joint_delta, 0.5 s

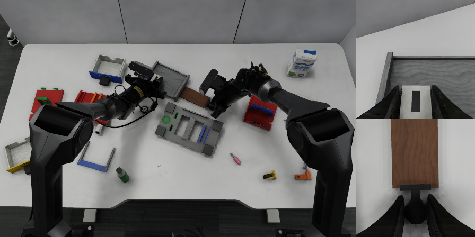R joints 20 126 -86 23 39 -60, 430 -94 17, 17 34 -92, 89 -46 -1, 21. L joints -20 127 -67 15 -28 -4, 512 100 45, 77 -40 -50, -47 -88 -1, 28. Camera -14 16 840, 43 1 -90, 2 -100 0

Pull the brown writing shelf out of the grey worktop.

R483479542512488472479 L500500500500500500472
